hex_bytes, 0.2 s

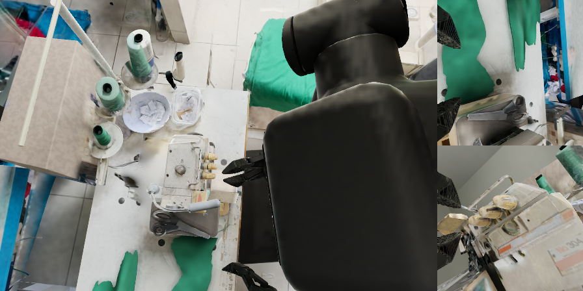R 21 814 87, -96 -5 -28, 10 85 -51, 37. L 4 800 -204, -69 71 15, 20 0 98, 70. Camera 1012, 0 98 22, 100 0 0

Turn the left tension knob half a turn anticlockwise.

8267FF83196980EA789E8800800800800800800429
